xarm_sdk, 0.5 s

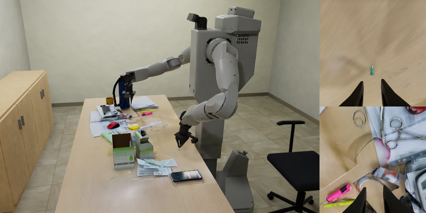R 552 -351 159, 0 0 -100, 99 -16 0, 22. L 241 181 41, 14 -15 -98, 71 71 0, 23. Camera 574 1788 904, -12 -93 -34, -99 12 0
right.set_servo_cartesian([552.1, -351.4, 158.7, -179.8, 0.0, 80.9])
right.set_gripper_position(207)
left.set_servo_cartesian([241.2, 181.3, 41.0, -179.8, 11.7, 135.2])
left.set_gripper_position(216)

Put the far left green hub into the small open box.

right.set_servo_cartesian([552.2, -351.7, 158.7, -179.8, 0.0, 80.9])
right.set_gripper_position(212)
left.set_servo_cartesian([250.5, 178.1, 24.5, -180.6, 12.8, 135.4])
left.set_gripper_position(231)
